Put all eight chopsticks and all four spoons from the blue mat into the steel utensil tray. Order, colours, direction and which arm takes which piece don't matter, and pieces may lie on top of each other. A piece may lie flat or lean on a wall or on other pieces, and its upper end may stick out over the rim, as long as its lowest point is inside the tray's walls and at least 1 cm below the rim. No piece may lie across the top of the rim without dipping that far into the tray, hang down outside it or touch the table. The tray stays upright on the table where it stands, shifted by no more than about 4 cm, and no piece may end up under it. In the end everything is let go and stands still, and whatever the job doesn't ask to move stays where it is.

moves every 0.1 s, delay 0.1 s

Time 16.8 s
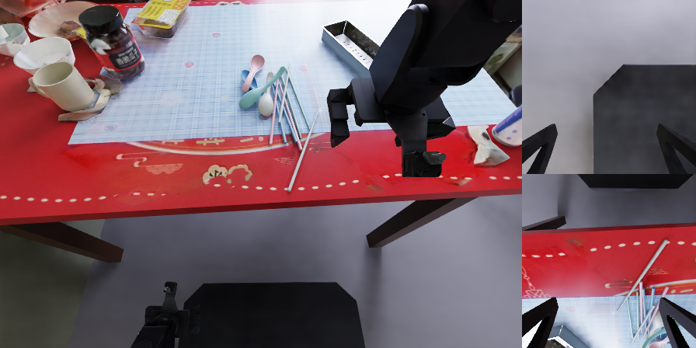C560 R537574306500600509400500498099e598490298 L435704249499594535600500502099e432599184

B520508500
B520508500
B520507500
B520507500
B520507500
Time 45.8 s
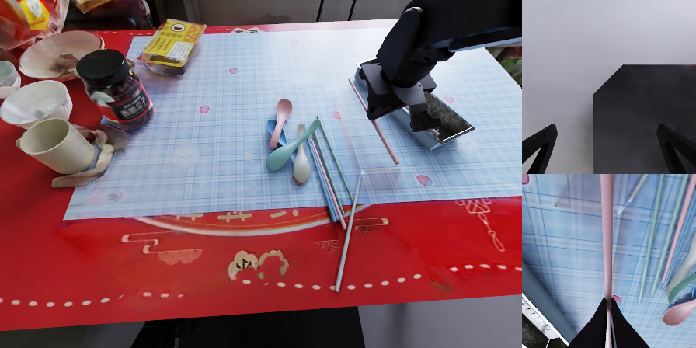C559 R556586334497600508402498479003e607492296 L439704250499594535600500501099e435598185

R529501520501499498497
R531500524501493499497e521515489
R542498532502495499497e526519486
R530502521501502502497
R529502520502499499497
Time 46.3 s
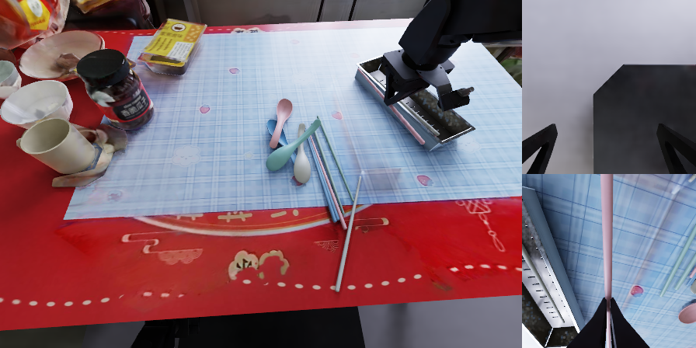C559 R568586343497600507405499470003e613496292 L439704250499594535600500501099e435598185

R530500524501493500497
R541500530501496499497e516519492
R537501522502501498497e517521491
R530505519501503502497
R531504521500499500497
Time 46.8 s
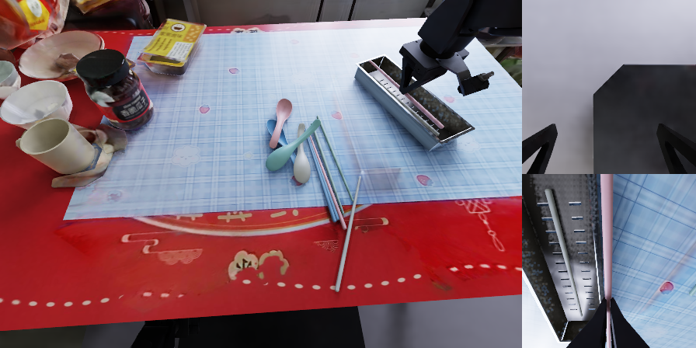C559 R576587351494600506410497456003e617503291 L439704250499594535600500501099e435598185

R537502528502502498497
R530515522502503498497e500519503
R520528515e498526506
R511534506
R509529505
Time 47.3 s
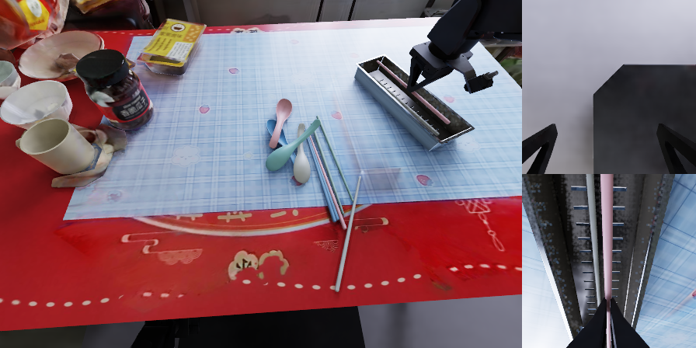C559 R586596359494600508410498457003e617509292 L439704250499594535600500501099e435598185

R507521503
R507517502
R507510501500501498514
R506504502500500498510
R506500503500500499507
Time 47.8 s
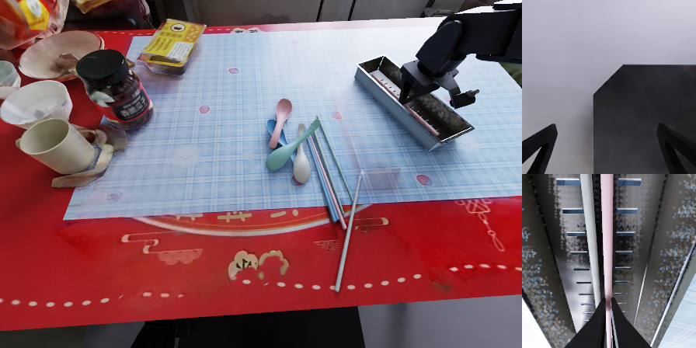C559 R586602360494599508410498457013e615513294 L439704250499594535600500501099e435598185

R506501503
R507501502
R506501501
R504495501
R503489501
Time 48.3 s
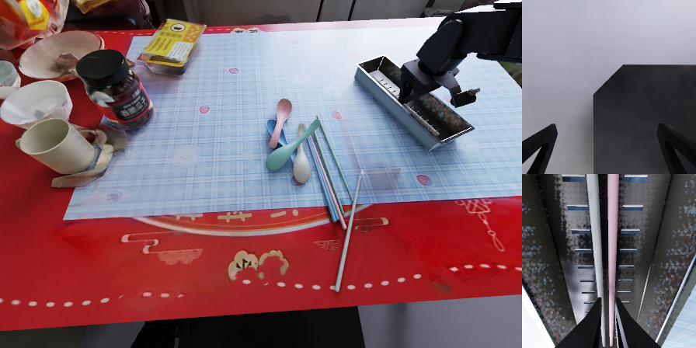C559 R587602360495600508410499457013e615512294 L439704250499594535600500501099e435598185

R502475501
R502463501
R495453496
R487452489e515480483
R486470490e511489488
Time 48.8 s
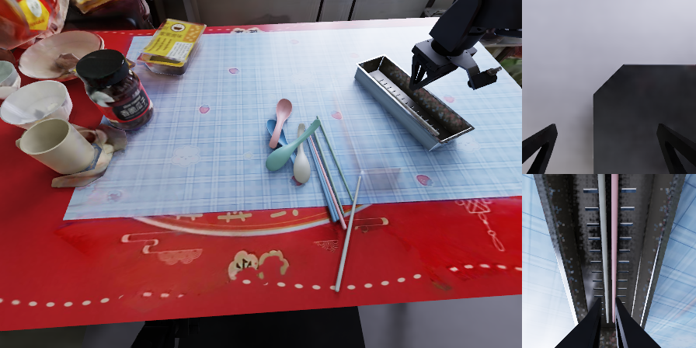C559 R586587359498600507409501459013e617507292 L439704250499594535600500501099e435598185

R490488496502498502500
R500498498
R501498497
R502498498
R502499498
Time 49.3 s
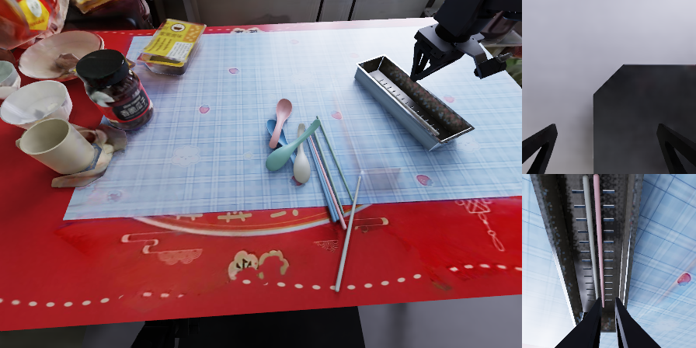C559 R583583358496600508409499458013e619505290 L439704250499594535600500501099e435598185

R503499498
R502499499
hold
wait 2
R492500487500505500500
R484501475500510500500
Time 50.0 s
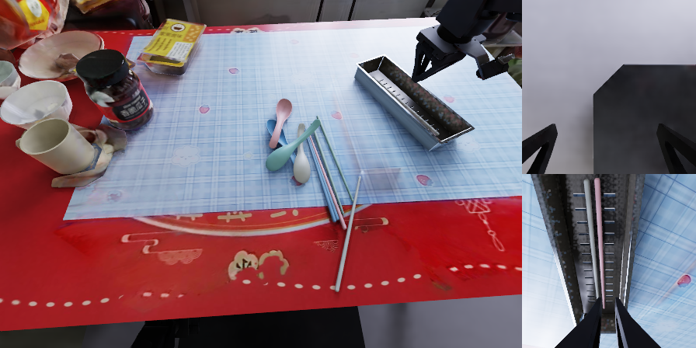C559 R584584357497600509407501463013e620505289 L439704250499594535600500501099e435598185

R481501475499504501500
R477501474498504502500
R478501472499509501500
R474501466499508502500
R480500476499504502500
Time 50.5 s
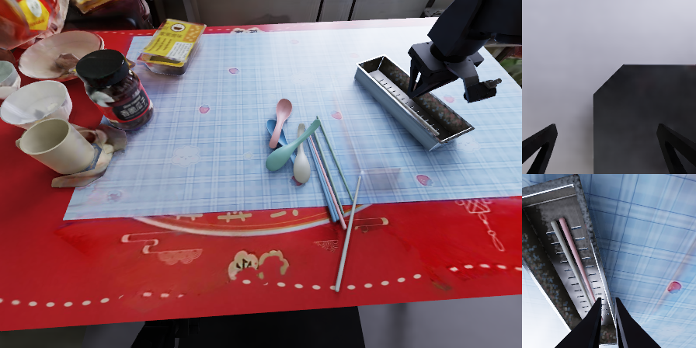C559 R577585344500600509402501480013e622505287 L439704250499594535600500501099e435598185

R480500476499504502500
R480502472500510501500
R473502465499509502500
R478504473498503502500
R478503475498503502500
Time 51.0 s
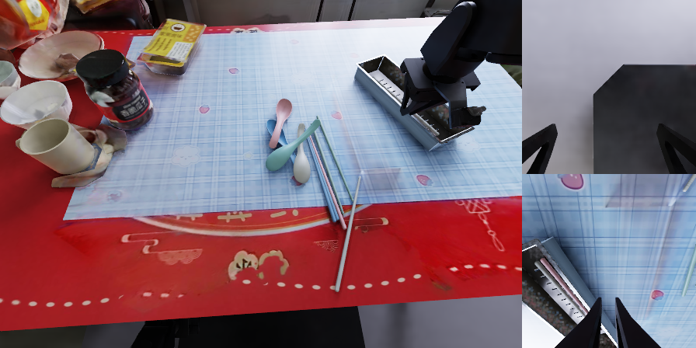C559 R569585332500600510400501494013e623507286 L439704250499594535600500501099e435598185

R478502472499509501500
R470504465498507502500
R474504475498502502500
R476502477499503502500
R477502473499509501500
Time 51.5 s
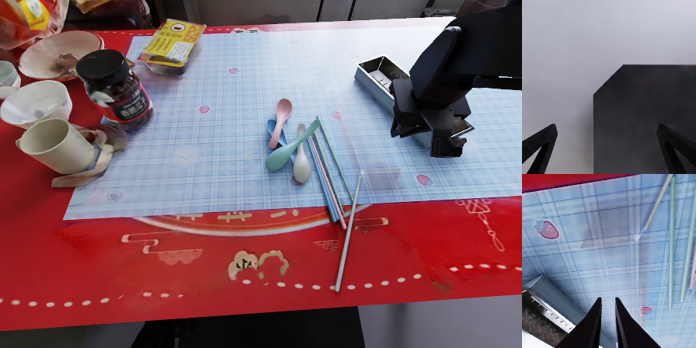C559 R564585321503599510401502513013e621513289 L439704250499594535600500501099e435598185

R468505464498508503500
R473503475498503503500
R482494488504507500500e487484512
R480496484502511500500
R480504480501513499500
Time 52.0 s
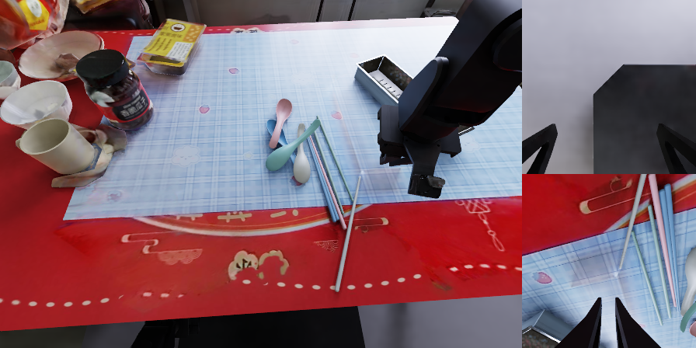C559 R552587304500600508403498526013e617514293 L439704250499594535600500501099e435598185

R490505489500508497500e479471515
R491505483499502497500e480478513
R486510478
R484512470497498499500
R486510474497499499500
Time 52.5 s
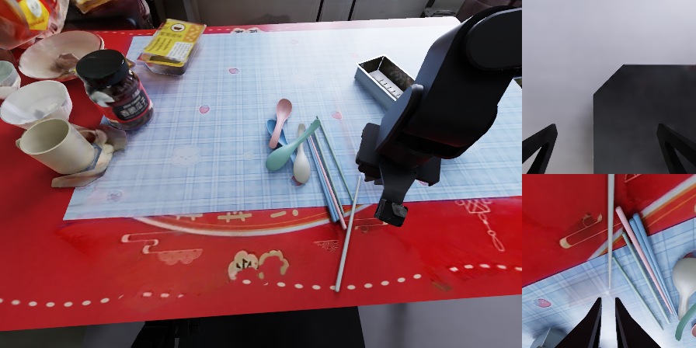C559 R546590297502599510407499536013e609507298 L439704250499594535600500501099e435598185

R492507484
R495510490497498500500
R497513494
R497515495
R498512497
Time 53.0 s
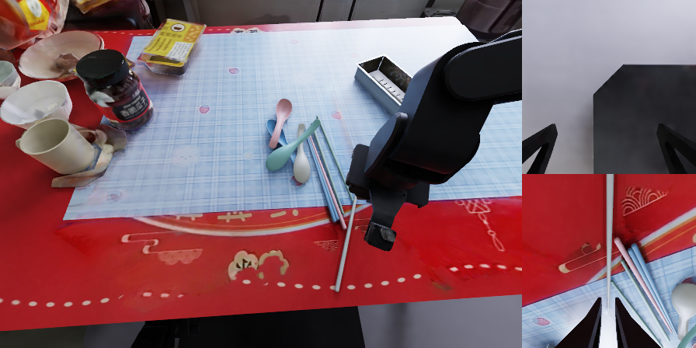C559 R544594292503600509406499535013e606510301 L439704250499594535600500501099e435598185

R498510498
R497510498
R497510498
R497510499
R497508500
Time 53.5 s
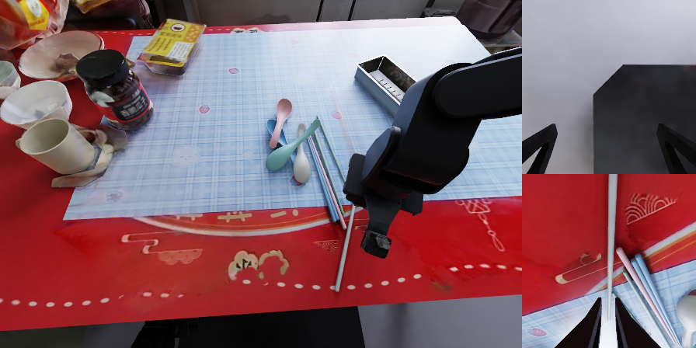C559 R544598291502600509406499535013e606513301 L439704250499594535600500501099e435598185

R497506500
R497504501
R498503501
R498503501
R498503500
R498502500
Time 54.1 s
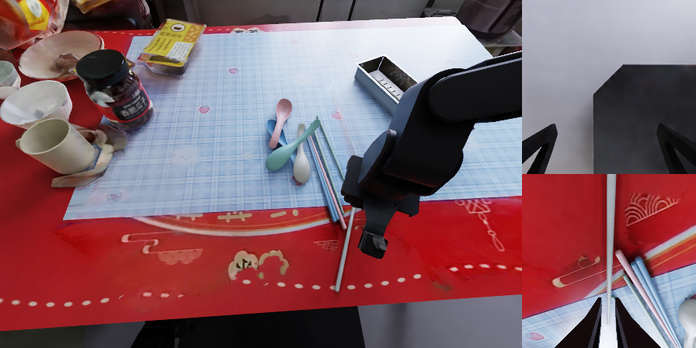C559 R544599291503600508406500535013e605515302 L439704250499594535600500501099e435598185

hold
hold
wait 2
R500505499
R500510499
R500512499500501500500
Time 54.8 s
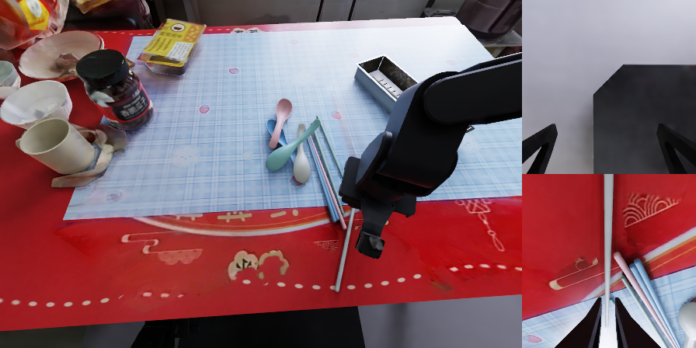C559 R543601291503600508406500535013e604516302 L439704250499594535600500501099e435598185

R500510500
R500507501
R500506501
R500504501
R500503500
